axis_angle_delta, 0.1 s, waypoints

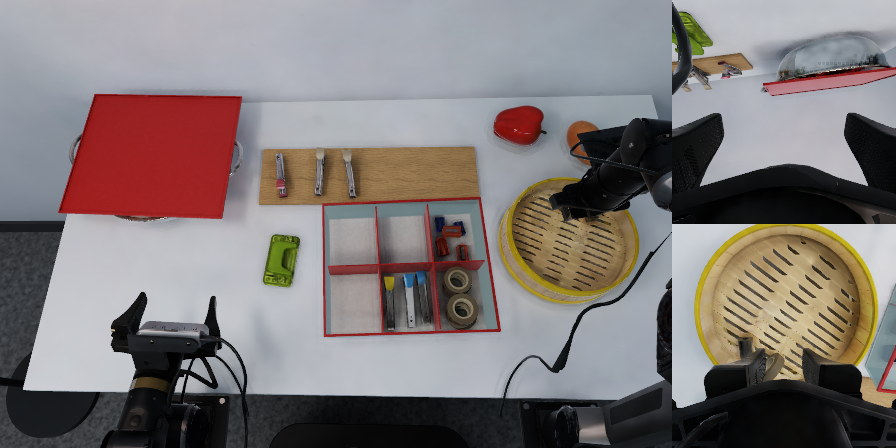R 341 -343 111, 4 0 -100, -18 98 -1, 38. L 173 300 145, 93 3 -37, 2 99 12, 100. Camera 10 15 854, 38 6 -92, 2 -100 -5

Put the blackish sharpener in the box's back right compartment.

right position: 0.4 -5.4 0.2; rotation: -0.17 0.09 0.98 2.1; gripper: 3.7
left position: 0.0 0.0 0.0; rotation: -0.91 -0.37 -0.19 0.2
